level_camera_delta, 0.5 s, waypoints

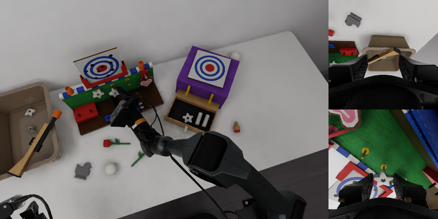R -167 662 336, -58 1 81, -56 72 -41, 40. L -343 558 -34, -30 79 54, -89 -2 -45, 55. Camera 767, 0 92 39, 100 0 0

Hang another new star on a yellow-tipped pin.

R498501504501500499494 L500500500500500500501
